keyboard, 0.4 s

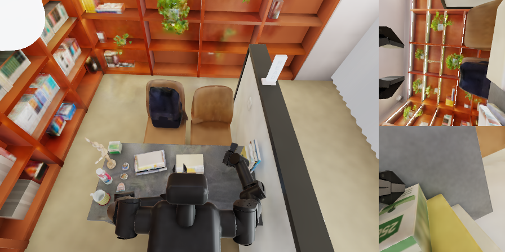R 356 1379 597, 39 91 17, 86 -29 -43, 0. L -56 1162 489, -6 -9 99, -99 11 -5, 47. Camera 1406, 1 82 57, 100 -1 0

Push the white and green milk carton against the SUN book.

R> a44 r43 s30 i13 e9 j6
